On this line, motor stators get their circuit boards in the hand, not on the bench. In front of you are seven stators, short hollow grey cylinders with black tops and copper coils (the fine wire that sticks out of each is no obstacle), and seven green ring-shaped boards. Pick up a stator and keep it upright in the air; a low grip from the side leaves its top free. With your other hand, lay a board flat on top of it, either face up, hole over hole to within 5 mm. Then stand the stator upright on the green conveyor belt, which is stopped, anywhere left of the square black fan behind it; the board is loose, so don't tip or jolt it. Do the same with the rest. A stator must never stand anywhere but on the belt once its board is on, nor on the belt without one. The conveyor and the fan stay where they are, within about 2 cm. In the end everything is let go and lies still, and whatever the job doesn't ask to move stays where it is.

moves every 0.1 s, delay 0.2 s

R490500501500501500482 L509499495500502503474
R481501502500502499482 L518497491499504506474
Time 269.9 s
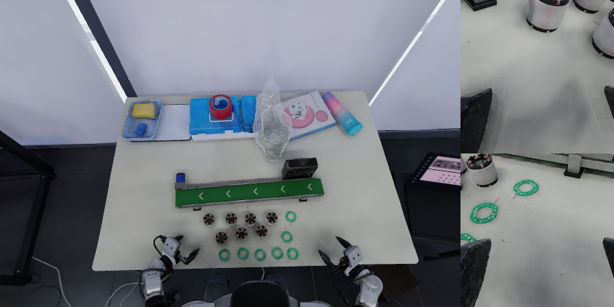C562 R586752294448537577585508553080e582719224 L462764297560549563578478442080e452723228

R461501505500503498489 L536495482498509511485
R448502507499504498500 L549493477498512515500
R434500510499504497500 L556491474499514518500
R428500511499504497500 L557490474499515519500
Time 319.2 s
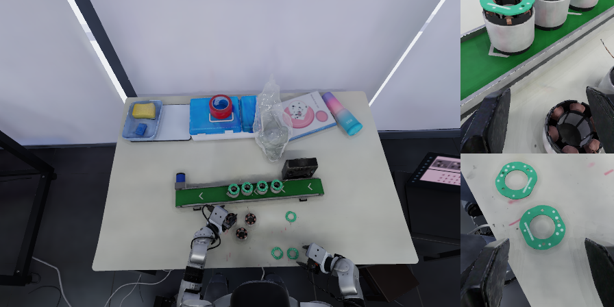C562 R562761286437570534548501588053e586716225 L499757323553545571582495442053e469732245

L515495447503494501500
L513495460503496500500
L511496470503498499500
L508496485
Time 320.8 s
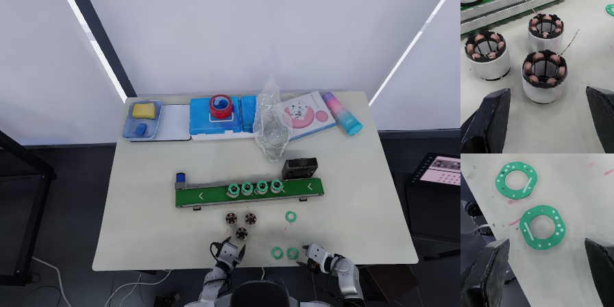C562 R562761286437570534548501588053e586716226 L506756297545544578587498451053e473729218

R488515505 L507515514500500500509
R485521505 L510523518500500501506
R487523503 L510526518
R492516501 L509523516
R495509500 L508520515
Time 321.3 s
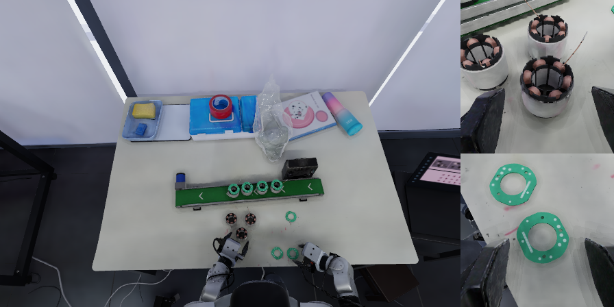C562 R559766287437569535549501587053e584718227 L508760302545543579587498451061e475731222

R497503499 L505514508
R497501500 L502508504
R497501500 L499503501
R497501500
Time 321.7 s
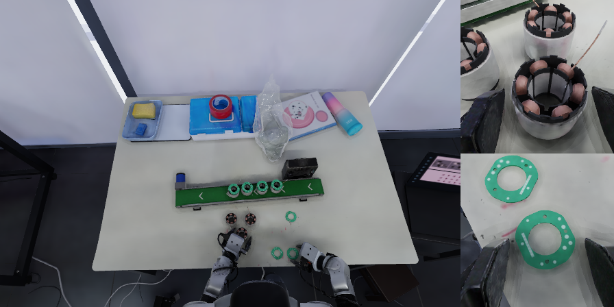C562 R558768287437570534549501587053e583720228 L511766307545543578587498451061e477733228

R498501500
hold
hold
hold
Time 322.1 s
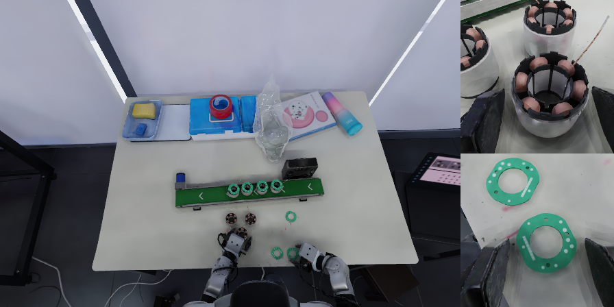C562 R557768288437570534548501588053e583720228 L511766307545544578587498451061e477733228

hold
R500500499499500500478 L500500500500500500471
R500500499499500500478 L500500500500500500471
R500500499499500500487 L501500500500500500482
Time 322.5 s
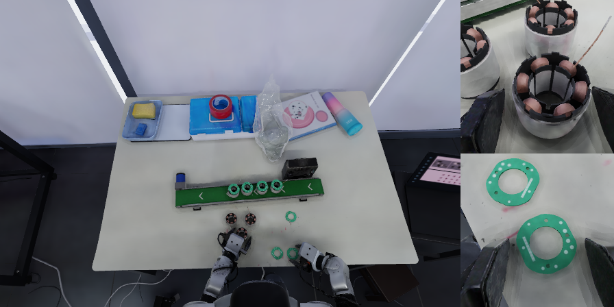C562 R557768288437570534548501588049e583720228 L511766307545544578587499451056e477733228

R500500499499500500490 L500500500500500500490
R500500499500500500490 L500500500500500500490
R500500499500500500490 L500500500500500500490
R500489499 L500491499
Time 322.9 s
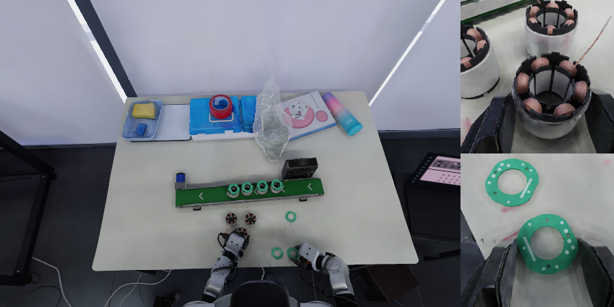C562 R557768288437570534548501588043e583720229 L511766307544544578587498451044e477733228

R501478499 L500481499
R485465511501499500490 L497462502
R467457525 L496446506501502499490
R448459533501497501490 L486459522501506499490
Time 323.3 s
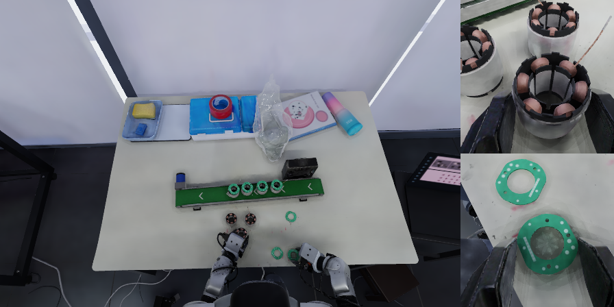C562 R557765287437571532548502588043e584719229 L510764307543545578588498452044e476733228

R439465533500497500490 L476478537501508500490
R435471533498497500490 L474496536500507500490
R436474530497497499490 L478503526498505499490
R441478529497497498490 L488502513499502498490
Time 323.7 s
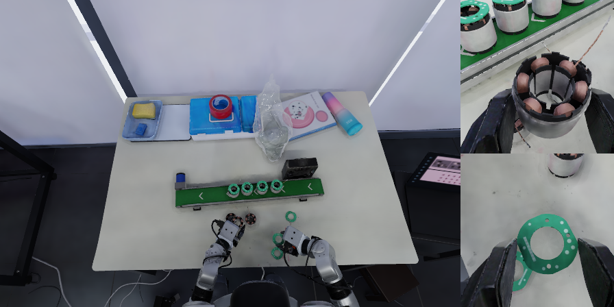C562 R539750299435569532544500590042e582721242 L506751315549544575584500445044e473733235

R446480527498498498490 L494498508
R460487522498499498490 L498496503
R472491517 L499494503
R487496511 L499493503
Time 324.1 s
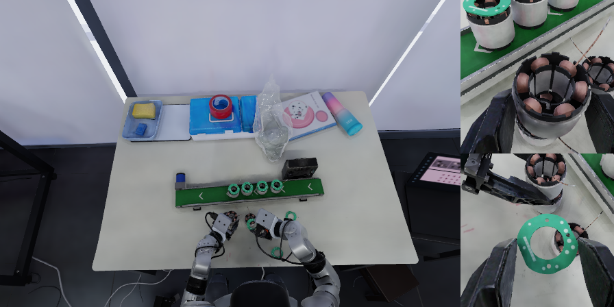C562 R517741309433569528540501592042e571722264 L502754319552546572582497443044e470733241

R494497507 L499494503
R499497505 L500494503
R499495505 L500495502
R498495505 L500497501
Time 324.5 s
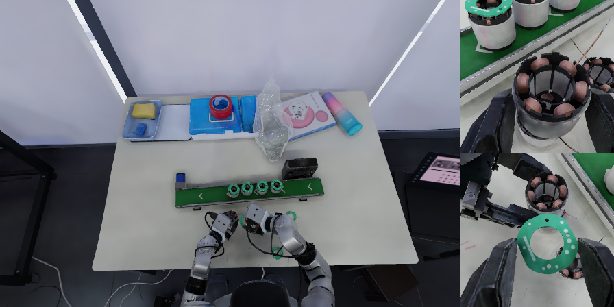C562 R512740311435571526540503591042e566721269 L501754319552545573582497443044e470733241

R498495505
R499496504
R499497502
R499498501
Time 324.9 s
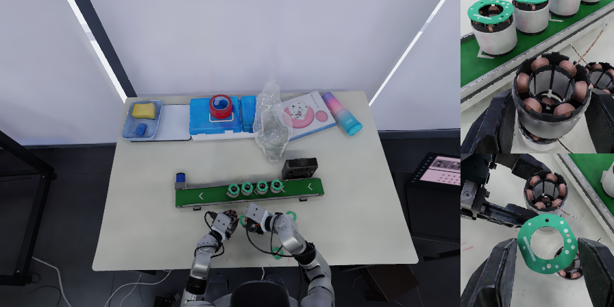C562 R512740312435571527541502591042e566721270 L501752320552544573582497443044e470733241

R499498501
hold
hold
hold
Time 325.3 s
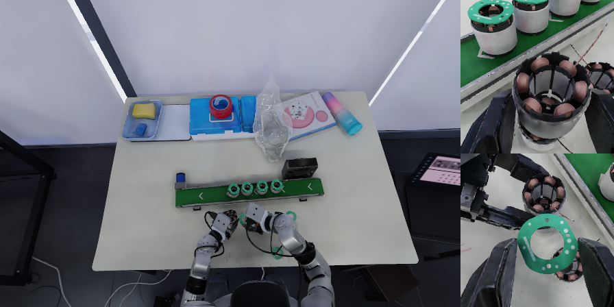C562 R512739312435570528540501591042e565720270 L501752320552544573582497443044e470733241

hold
R490501504
R481502509
R472506513
R471509514
R479514511
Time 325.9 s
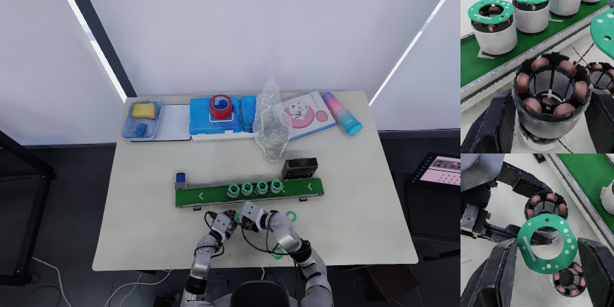C562 R507739314434569528540501592042e562720272 L501752320552544573582497443044e470733241

R489518507
R497514503
R498507500
R499503499
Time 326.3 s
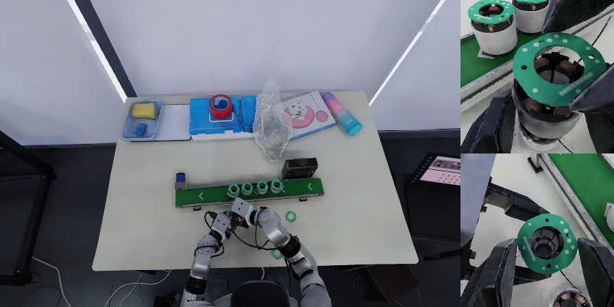C562 R501743317435570528541501591042e556720273 L501752320552544573582497443044e470733241

R499502499
hold
R500502499
hold
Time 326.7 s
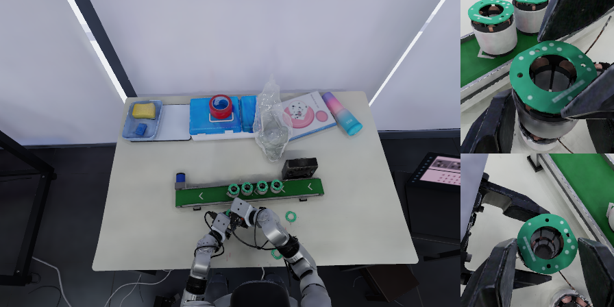C562 R500744318435570529541501591042e555720273 L501752320552544573582497443044e470733241

hold
R500500499499500500514
R500500499500500500512
R506492497500500500509
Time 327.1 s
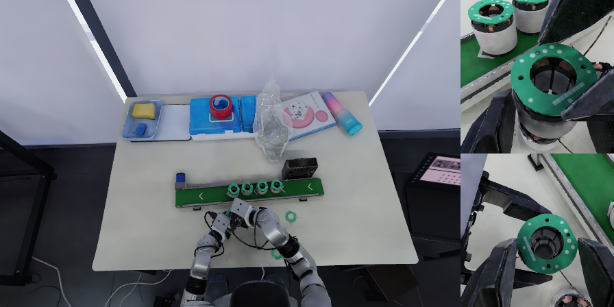C562 R500744318435570528541501591043e556720273 L501752320552544573582497443044e470733241

R512483494
R532486482
R549493473
R557509463500502501500 L494500506
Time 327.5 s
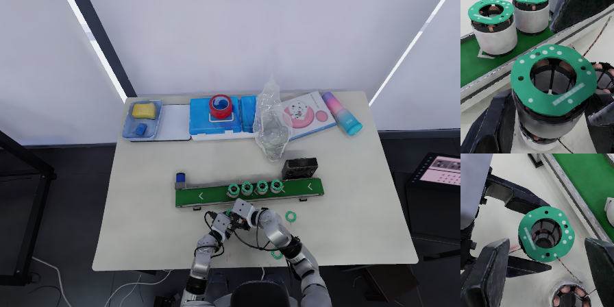C562 R504742316436571528541500591053e559720271 L501752320552544573582497443044e470733241

R553518458501502502500 L488499511500501500490
R550523458503502503500 L477500521500502500490
R551524461505502502500 L469501527499502500490
R548522465505502502500 L469502536498502500490
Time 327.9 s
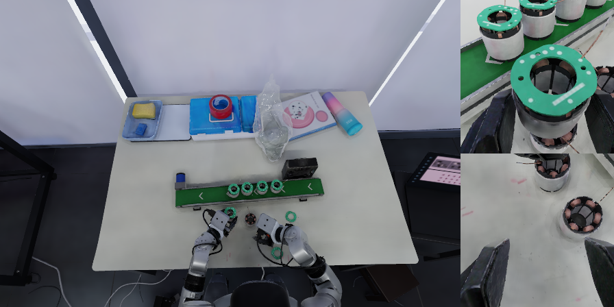C562 R524749302438573528544504589053e574724256 L499751323553543573581498442044e469732244

R547521468506502502500 L473503542498502499490
R537516478505502502500 L484505542498502499490
R529511485504501501500 L492508539
R516504494 L497514527498501500490
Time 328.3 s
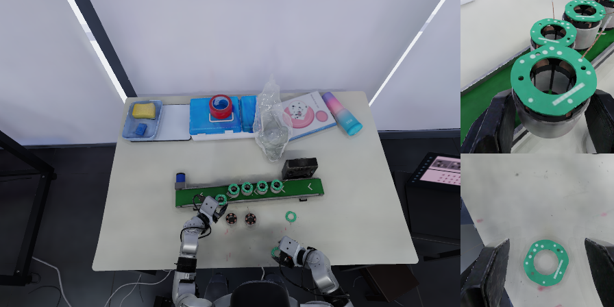C562 R541760288437572531547503588053e583721232 L491750336556543571579499438044e465728256

R509502496 L498519517
R504500498 L498520506
R503500497 L499517503
R503501497 L500509502
